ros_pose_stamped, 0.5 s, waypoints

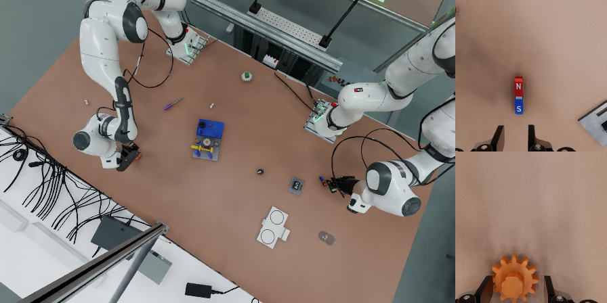R 733 -347 27, -1 0 -100, 99 -14 -1, 54. L 306 652 84, -14 -21 -97, 82 -57 0, 27. Camera 594 201 971, -16 -10 -98, -51 86 -1
right_pose: {position: {x: 0.7331, y: -0.3471, z: 0.0266}, orientation: {x: -0.755, y: -0.655, z: 0.003, w: 0.002}}
right_gripper: {position: 0.0542}
left_pose: {position: {x: 0.3061, y: 0.6518, z: 0.0841}, orientation: {x: 0.878, y: 0.461, z: -0.114, w: 0.061}}
left_gripper: {position: 0.0268}

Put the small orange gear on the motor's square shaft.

right_pose: {position: {x: 0.7332, y: -0.3459, z: 0.0226}, orientation: {x: -0.758, y: -0.652, z: -0.004, w: 0.004}}
right_gripper: {position: 0.0537}
